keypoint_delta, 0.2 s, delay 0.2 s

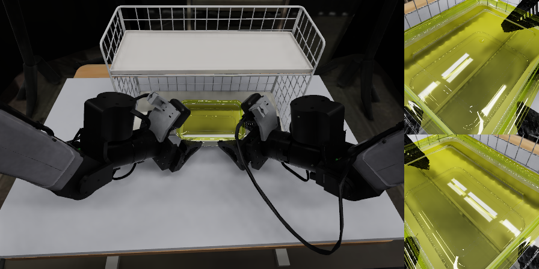R 80 406 327, -68 43 59, 65 -1 76, 81. L -25 404 322, 70 42 57, 63 0 -78, 75. Camera 464, 2 78 63, 100 -2 0

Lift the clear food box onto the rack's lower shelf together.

R502518540493491483474494486 L501516535505496492503497502
